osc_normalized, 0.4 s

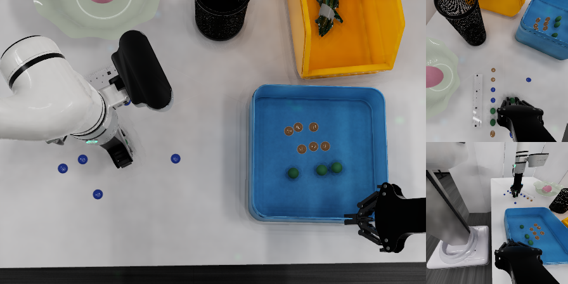R 218 -216 51, 2 67 -74, 100 -3 1, 3. L 335 109 14, 4 -10 -99, -91 -42 0, 15. Camera 149 2 850, 22 -3 -98, -1 -100 3

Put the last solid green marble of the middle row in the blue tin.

[0.000, 0.000, 0.000, 0.000, 0.000, 0.000, 1.00, -0.008, -0.170, 0.292, -0.080, -0.015, -0.054, 1.00]
